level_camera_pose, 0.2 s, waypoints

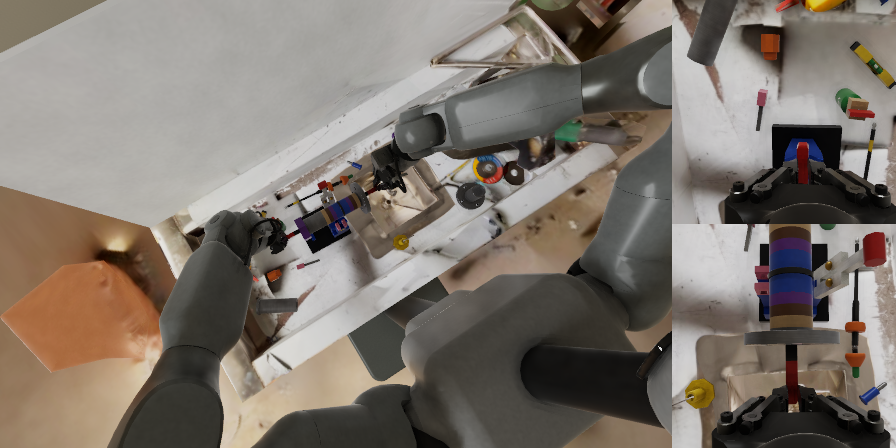R 119 832 265, -14 99 -8, -49 0 87, 12. L -146 830 115, 17 98 10, -49 0 87, 12. Camera 1069, 0 98 18, 100 0 0
R530708316486599492451500587012 L463708279517598510451500587012

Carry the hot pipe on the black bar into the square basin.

R547705324485599492452500588000 L481705284517598510451500587000
